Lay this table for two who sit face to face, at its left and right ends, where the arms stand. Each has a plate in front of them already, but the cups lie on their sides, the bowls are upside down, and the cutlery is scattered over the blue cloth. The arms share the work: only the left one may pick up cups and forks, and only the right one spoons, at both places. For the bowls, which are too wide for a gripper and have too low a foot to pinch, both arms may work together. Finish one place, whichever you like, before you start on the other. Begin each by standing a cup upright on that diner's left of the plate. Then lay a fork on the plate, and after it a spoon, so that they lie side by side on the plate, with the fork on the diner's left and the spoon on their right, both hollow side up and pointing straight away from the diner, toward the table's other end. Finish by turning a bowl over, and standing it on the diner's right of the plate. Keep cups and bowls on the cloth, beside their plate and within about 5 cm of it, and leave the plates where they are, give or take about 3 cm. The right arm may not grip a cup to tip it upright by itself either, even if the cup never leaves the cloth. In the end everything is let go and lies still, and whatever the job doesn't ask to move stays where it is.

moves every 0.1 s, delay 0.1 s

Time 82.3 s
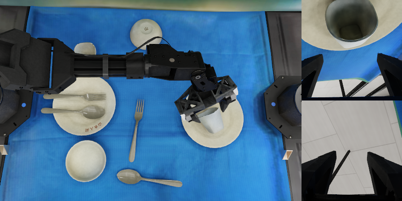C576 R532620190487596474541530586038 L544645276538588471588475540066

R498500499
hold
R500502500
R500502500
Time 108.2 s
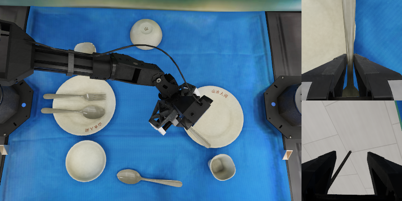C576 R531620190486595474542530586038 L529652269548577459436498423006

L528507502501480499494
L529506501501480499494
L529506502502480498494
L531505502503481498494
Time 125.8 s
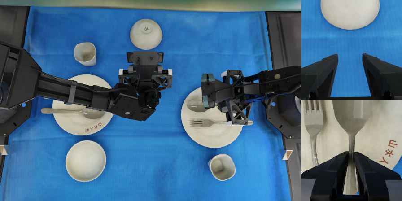C576 R555658285485599501501499600006 L498653319501556583600499499029

R512521499499501494494
R513518499499501494494
R513515499499501494494
R514514499500501494494
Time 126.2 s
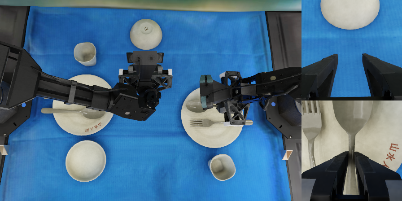C576 R555660284485599501501499600006 L498653319501556583600499499029

R514513499500501494494
R513513499499501494494
R513513499499501494494
R510510499499501496494
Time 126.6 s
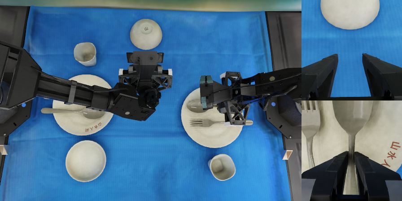C576 R557662284488599501501499600006 L498653319501556583600499499029

R506506499
R503503500
R502502500
R502501501
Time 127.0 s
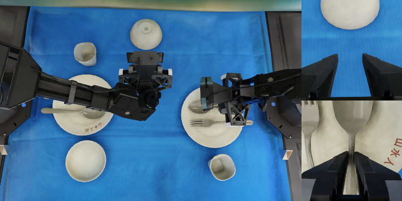C576 R558663284489599501501500600006 L498653319501556583600499499029

R502501501
hold
R502501500
hold
R502501501
hold
R501500501501500499517
R500500500501500499517
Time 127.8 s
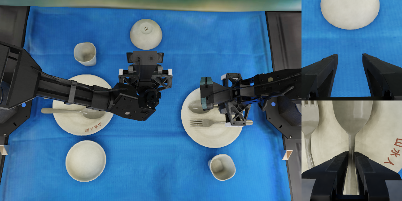C576 R558663284489599501501500600009 L498653319501556583600499499029

R499498500500501500513
R497496499
R497493499
R496491499
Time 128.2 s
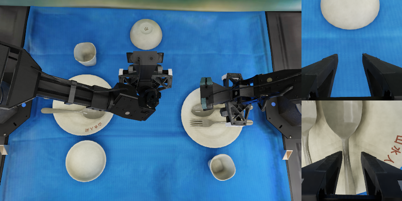C576 R559664284491600501501499600022 L498653319501556583600499499029

R496485500
R495480499
R491466503501502503500
R487453507501504504500
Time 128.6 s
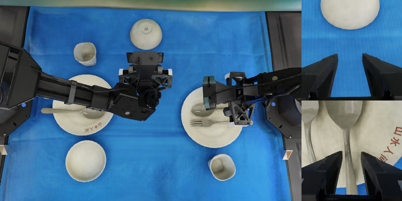C576 R560659284492600501502499600022 L498653319501556583600499499029

R479443517503510506500
R474438524504515507500
R470440532505519507511
R467443536506520508512
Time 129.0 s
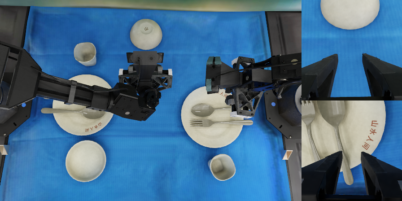C576 R555641291490599506518496598027 L498653319501556583600499499029

R467457538506519508518
R468469536506517507512
R470478533505515506506
R469483532505514507512
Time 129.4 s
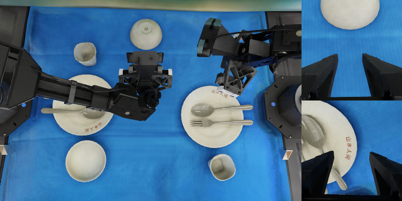C576 R547632302487598513537492593043 L498653319501556583600499499029

R468487534505515507512
R471488532505514507507
R471489533505515507512
R469488534506516508511
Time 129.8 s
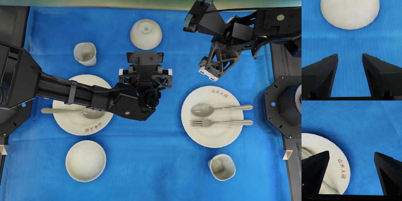C576 R539631314486597521555490583060 L498653319501556583600499499029

R472489531506514507507
R471488532506513507500
R470488534506515508500
R472487531505513508500
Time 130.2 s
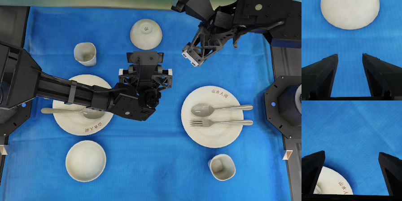C576 R531631324487595528570489570066 L498653319501556583600499499029

R472486532506514507500
R470486534506516507500
R473487530506513507500
R473486533506513507500
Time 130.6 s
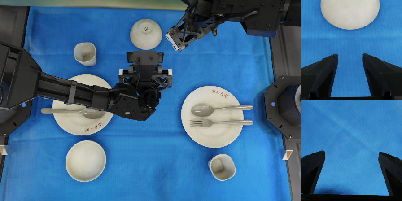C576 R525631333489594534581489558066 L498653319501556583600499499029

R471485535506515508500
R473484533506514507500
R473487533506514507500
R471488535507515507500
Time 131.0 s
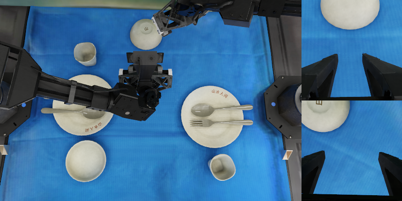C576 R516632345492591540591490541066 L498653319501556583600499499029

R472489533507514507500
R474494533507513507500
R474500533507513508500
R475504533507514507500
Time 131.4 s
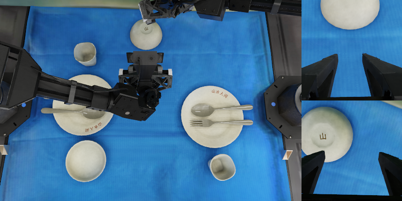C576 R509637355496589545597492524066 L498653319501556583600499499029

R476508531507513507500
R479508526506512507500
R481506522506510507500
R483501519506508506500
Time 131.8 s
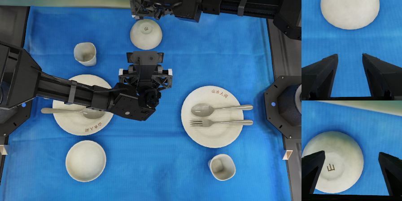C576 R504647362501587549599494508066 L498653319501556583600499499029

R486491513505504506500
R488489512504503505500
R488489512504503506500
R488490512504504505500
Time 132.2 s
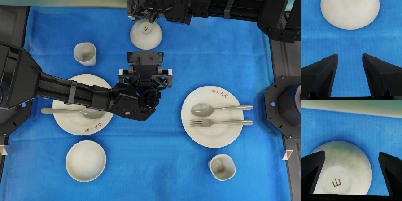C576 R502651365502587550600495504066 L498653319501556583600499499029

R489487511505503505500
R489485511505503505500
R489485510504502505500
R489484509504502505500
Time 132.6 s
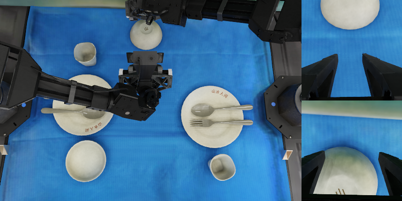C576 R501655367504586551600496501066 L498653319501556583600499499029

R489484510504502505500
R490482509504502505500
R491480508504501505500
R492477507504501505500
